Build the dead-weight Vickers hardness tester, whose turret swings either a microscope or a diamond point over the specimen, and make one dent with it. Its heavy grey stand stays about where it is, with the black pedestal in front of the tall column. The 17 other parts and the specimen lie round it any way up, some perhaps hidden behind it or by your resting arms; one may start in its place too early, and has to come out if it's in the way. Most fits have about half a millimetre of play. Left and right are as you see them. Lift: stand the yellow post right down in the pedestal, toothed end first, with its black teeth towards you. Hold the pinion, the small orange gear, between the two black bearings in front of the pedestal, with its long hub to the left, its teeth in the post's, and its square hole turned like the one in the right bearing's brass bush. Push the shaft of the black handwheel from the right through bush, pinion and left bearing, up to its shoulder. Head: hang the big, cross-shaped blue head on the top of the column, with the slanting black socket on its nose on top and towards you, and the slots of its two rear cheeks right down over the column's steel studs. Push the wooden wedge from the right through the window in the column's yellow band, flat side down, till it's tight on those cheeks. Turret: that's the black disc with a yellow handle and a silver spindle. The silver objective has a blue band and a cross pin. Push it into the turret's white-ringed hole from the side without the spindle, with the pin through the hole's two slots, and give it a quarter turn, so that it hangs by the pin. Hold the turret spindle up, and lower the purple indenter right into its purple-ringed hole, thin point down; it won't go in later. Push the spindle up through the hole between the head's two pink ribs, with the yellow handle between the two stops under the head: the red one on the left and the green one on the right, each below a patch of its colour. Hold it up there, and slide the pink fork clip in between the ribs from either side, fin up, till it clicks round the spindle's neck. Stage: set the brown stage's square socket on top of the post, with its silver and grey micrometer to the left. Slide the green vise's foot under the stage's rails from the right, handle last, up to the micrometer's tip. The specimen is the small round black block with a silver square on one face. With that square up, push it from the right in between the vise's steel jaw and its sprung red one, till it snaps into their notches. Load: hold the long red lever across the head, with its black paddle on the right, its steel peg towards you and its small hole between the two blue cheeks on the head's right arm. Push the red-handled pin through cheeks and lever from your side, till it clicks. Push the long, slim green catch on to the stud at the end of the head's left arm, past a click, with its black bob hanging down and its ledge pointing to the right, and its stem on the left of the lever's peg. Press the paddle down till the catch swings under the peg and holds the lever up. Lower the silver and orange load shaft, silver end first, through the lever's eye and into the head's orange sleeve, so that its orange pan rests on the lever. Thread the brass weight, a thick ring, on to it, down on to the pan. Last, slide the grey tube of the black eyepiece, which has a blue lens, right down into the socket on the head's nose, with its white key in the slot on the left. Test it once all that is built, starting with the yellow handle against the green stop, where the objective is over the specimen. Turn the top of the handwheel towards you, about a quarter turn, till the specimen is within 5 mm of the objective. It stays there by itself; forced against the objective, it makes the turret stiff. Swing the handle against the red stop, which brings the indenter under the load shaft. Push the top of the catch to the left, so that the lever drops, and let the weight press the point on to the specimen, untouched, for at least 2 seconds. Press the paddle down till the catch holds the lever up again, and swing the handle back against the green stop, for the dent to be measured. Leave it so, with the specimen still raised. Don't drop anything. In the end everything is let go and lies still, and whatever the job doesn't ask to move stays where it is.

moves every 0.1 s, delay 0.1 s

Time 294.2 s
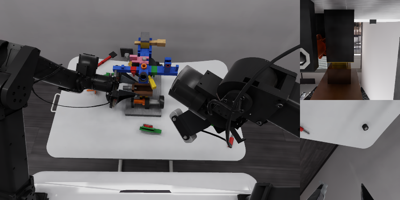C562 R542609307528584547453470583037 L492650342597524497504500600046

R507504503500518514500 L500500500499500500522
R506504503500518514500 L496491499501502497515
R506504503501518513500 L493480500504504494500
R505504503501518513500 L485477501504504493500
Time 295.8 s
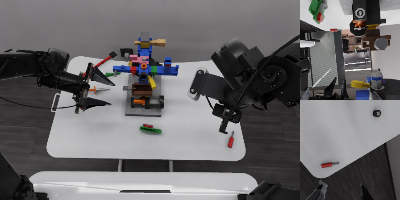C562 R550615311512594533539465586037 L471637328590542493512491599066

R502502504501511509500 L509471471512507501500
R502502505502513510500 L510474471513508502500
R502502505502514511500 L509478469513509503500
R500502505502512509500 L509480475511508501500
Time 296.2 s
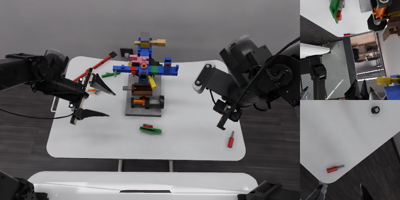C562 R552617313507594532557470577037 L472632313583554489525481595066

R500502506502513510500 L509484474512509502500
R502503507502515512500 L510487470514510504500
R503503507502517513500 L511488469516512506500
R502503508503518514500 L511491472516512506500
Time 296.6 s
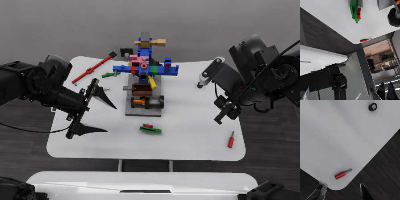C562 R554618314501595532573477564037 L473631301573567487540473587066

R502503508503518514500 L511493476516511505496
R503502509503518514500 L511494480516511505500
R503502509503518514500 L514494487517511504500
R503502510503518514500 L516494491517511504500
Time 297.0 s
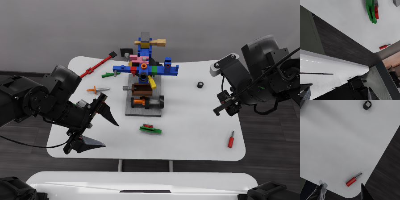C562 R556620317494594535589489545037 L474634292559580490558466574064

R503502510503517514500 L519494495517511503500
R503502510503517514500 L521493498517511503500
R503502509503517515500 L525493502517512503500
R504502510503518515500 L528493505517512502500
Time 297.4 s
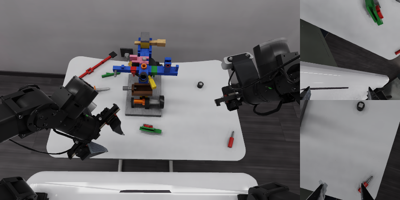C562 R558622319489592538597501526037 L477636290548588498571463559064

R504502510503517515500 L531494508516513502500
R504502510503517515500 L532494509516513502500
R505501510504517515500 L534496510516513502500
R505501510504517515500 L535498511515513502500
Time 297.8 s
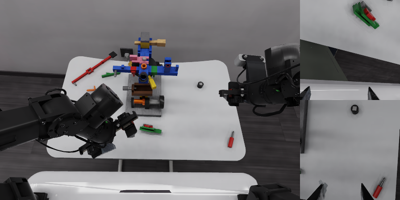C562 R561625321482589543598518503037 L484639292536593509584464540064

R506501510504517515500 L534500512514514503500
R506501510503517515500 L534502512514514503500
R507501509503516515500 L532505513514514504500
R507501509504516515500 L531507514513514504500
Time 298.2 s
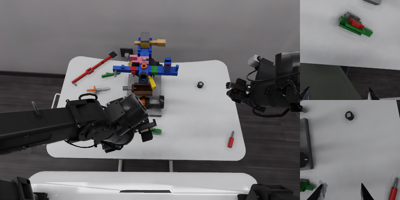C562 R565627323477584549591537479037 L492644296523595522595473517064

R507500508504516515500 L528508515512514504500
R507500508504516515500 L527509516512514505500
R508500508504516516500 L523511517511514506500
R508500507504515515500 L520512517510513506500
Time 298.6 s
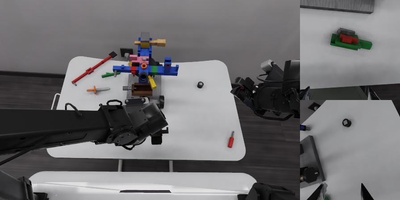C562 R568630325475579556576552462037 L496652302512594533599489497064

R505498506504509511500 L517505511506509501500
R503497505504507508500 L516502510504507499500
R502497504504506507500 L515502510504507498500
R503497504503506507500 L514504510503506498500
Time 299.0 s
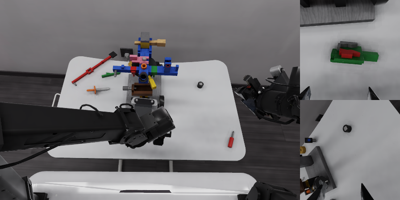C562 R570631325473575561564561454037 L496657306505592539599500487064

R502497504503504506500 L514502509502505497500
R502497504503503505500 L513501507502504497500
R501497503502502504500 L515498506502504496500
R503497504503505506500 L515496504501502494500
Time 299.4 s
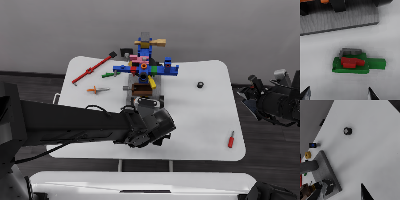C562 R572631326472573563558565450037 L496660308502591542598506483064

R504498503503507508500 L515494502499501493500
R506498503503508510500 L515493501499501492500
R504497504504506507500 L515493501499501493500
R501496504503502504500 L515493500499501493500
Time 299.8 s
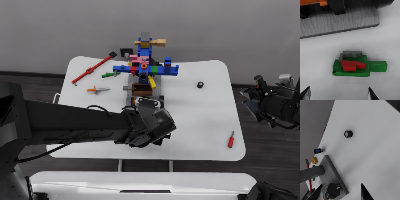C562 R574632326472569566545571445037 L496660309502590543598506482064

R499495504503500501500 L515493500499501493500
R499495503 L512495499498501494500
R499495503 L509496499499501495500
R499496503 L505497500
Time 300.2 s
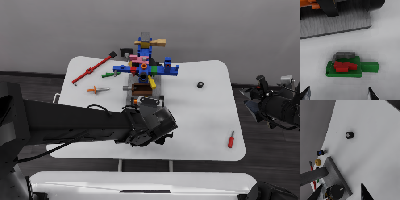C562 R574632326472568567544572446037 L499659309506591542598502482064

R499497502 L502498500
R499498501
hold
hold
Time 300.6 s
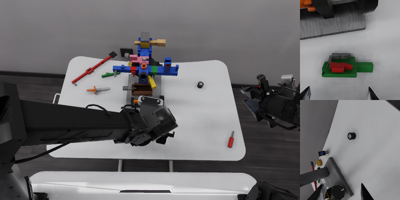C562 R574631326472567568544572447037 L499659309508590542598500481064

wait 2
L501510505
L502520509
L502523510
L502519507
L503510505
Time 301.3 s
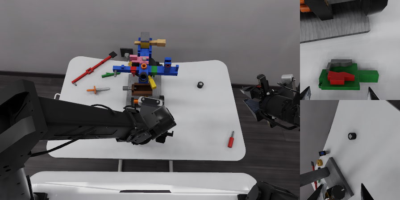C562 R574631326472567568544572447037 L500665312508590542598500482064

L502506502
L500504501500500501494
L500503501500500501494
L500502501
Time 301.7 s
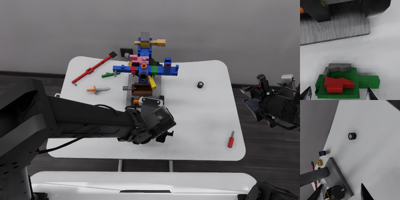C562 R574631326472567568544572447037 L500666312508590542598500481059

hold
hold
hold
L500501500500500500460
L500501500500500500460
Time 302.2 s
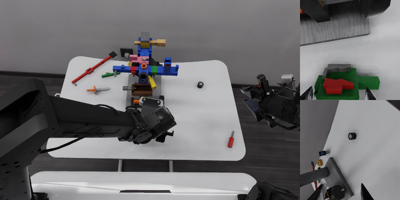C562 R574631326472567568544572447037 L500666313508590542598500481045

L500500500500500500460
L500500500500500500460
L500500500500500500460
L500500500500500500460
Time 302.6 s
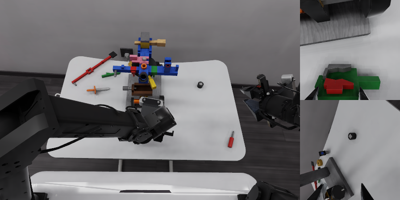C562 R574631326472567568544572447037 L500667313508590542598500481044

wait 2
L500489499
L499478499
L500469498
L501466499
L499479498
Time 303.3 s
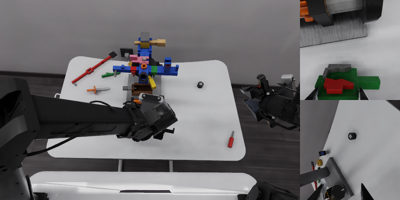C562 R574631326472567568544572447037 L500659313508591542598500481044

L499491498
L499498499
L500498500
L500497500
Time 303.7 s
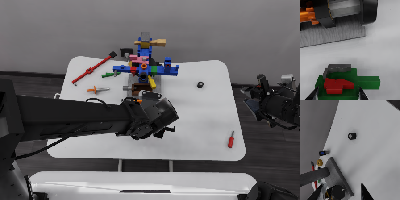C562 R574631326472567568544572447037 L500656312508591541598501481044

L501497499
L500498500
L500498500
hold
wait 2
